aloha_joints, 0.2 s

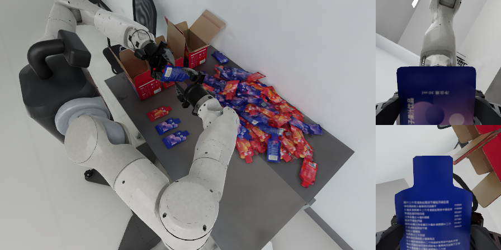R joints -145 14 130 -116 -156 51 -7, 336 -64 356, 7 100 0, -50 4 -87, 64. L joints 157 29 -146 -120 -24 -41 0, 309 -47 372, -8 -100 0, -48 4 -88, 64. Camera 48 -517 837, 32 45 -83, 81 -59 0
[2.747, 0.510, -2.544, -2.101, -0.415, -0.720, -0.005, 0.78, -2.535, 0.239, 2.276, -2.030, -2.731, 0.894, -0.129, 0.77]

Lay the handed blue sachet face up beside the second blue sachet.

[2.747, 0.511, -2.544, -2.100, -0.414, -0.719, -0.004, 0.67, -2.535, 0.239, 2.276, -2.030, -2.731, 0.894, -0.129, 0.99]
